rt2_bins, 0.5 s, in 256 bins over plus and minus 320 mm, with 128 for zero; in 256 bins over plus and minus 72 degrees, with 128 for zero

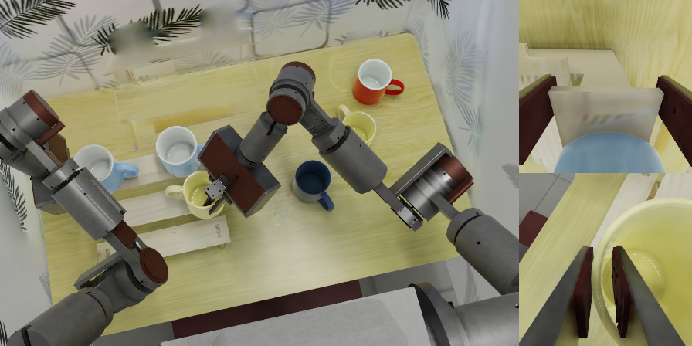R 329 78 213, -27 53 -81, 89 45 0, 11. L 443 351 163, 0 -11 -99, 100 3 0, 62. Camera 70 37 1311, 27 -6 -96, -21 -98 0

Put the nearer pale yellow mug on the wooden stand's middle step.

0 129 128 120 128 128 128 255 128 128 128 128 128 128 189
